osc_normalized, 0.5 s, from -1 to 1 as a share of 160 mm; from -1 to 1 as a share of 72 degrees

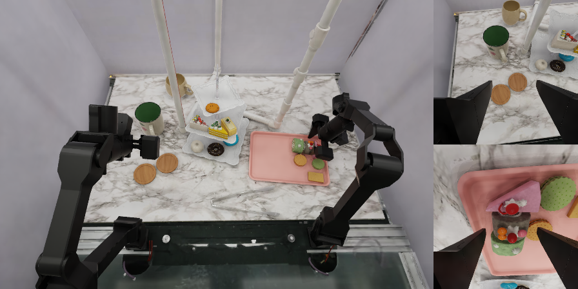R 341 -341 48, 4 25 -97, -99 15 0, 72. L 239 280 256, 60 -6 -79, -11 -99 0, 62. Camera -106 44 850, 49 -1 -87, -1 -100 0

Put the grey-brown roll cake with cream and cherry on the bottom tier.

[-0.001, 0.001, -0.090, 0.007, 0.004, 0.006, -0.56, 0.000, 0.000, 0.000, 0.000, 0.000, 0.000, -0.44]
